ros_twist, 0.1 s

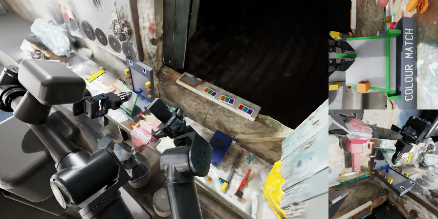R 334 -180 244, 32 73 -60, 92 -11 37, 107. L 387 119 139, 94 0 -34, 0 100 0, 10. Camera 12 -461 824, 48 41 -77, 65 -76 0

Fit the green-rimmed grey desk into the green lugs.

right_twist: {linear: {x: 0.000, y: 0.000, z: 0.000}, angular: {x: 0.00, y: 0.00, z: 0.00}}
right_gripper: {position: 0.107}
left_twist: {linear: {x: 0.017, y: 0.001, z: -0.004}, angular: {x: 0.03, y: 0.17, z: 0.01}}
left_gripper: {position: 0.000}
